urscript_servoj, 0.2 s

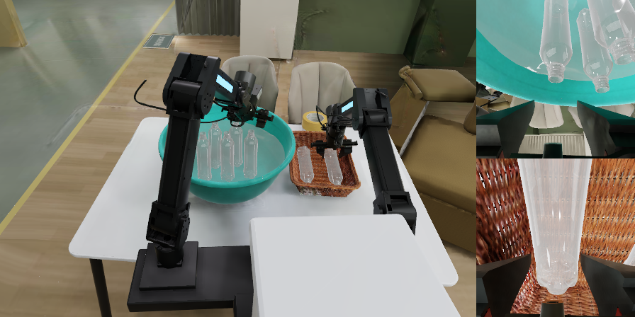R joints -4 160 120 -33 7 2, 558 -304 38, 27 -14 -95, 14 99 -10, 59. L joints -24 118 81 -9 2 2, 491 25 249, 60 -32 -73, 46 89 -1, 55. Camera -466 128 847, 78 -5 -62, -5 -100 1
servoj([-0.0628, 2.7927, 2.0935, -0.5705, 0.1247, 0.0406]) # right
rq_move(79) # right
servoj([-0.4158, 2.0618, 1.4117, -0.1551, 0.0396, 0.0421]) # left
rq_move(91) # left

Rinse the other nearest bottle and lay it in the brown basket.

servoj([-0.0578, 2.7150, 2.0186, -0.5770, 0.1263, 0.0456]) # right
rq_move(75) # right
servoj([-0.4129, 2.1324, 1.3812, -0.0584, 0.0408, 0.0426]) # left
rq_move(92) # left
